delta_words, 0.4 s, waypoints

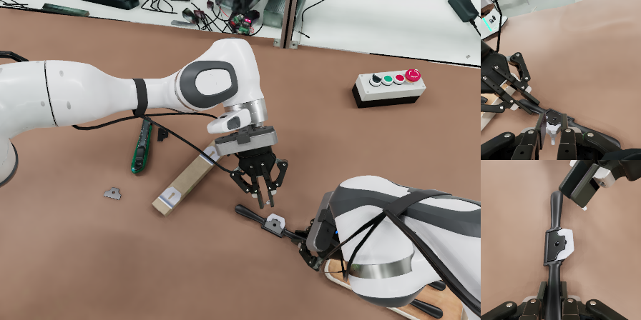R 135 755 184, -51 82 25, 44 0 90, 19. L 57 697 253, 23 60 -77, -96 27 -7, 21. Camera 771, 0 89 46, 100 0 0

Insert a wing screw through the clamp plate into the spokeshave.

R right 0 close 19 L right 1 near 7 tipaway 0 close 21
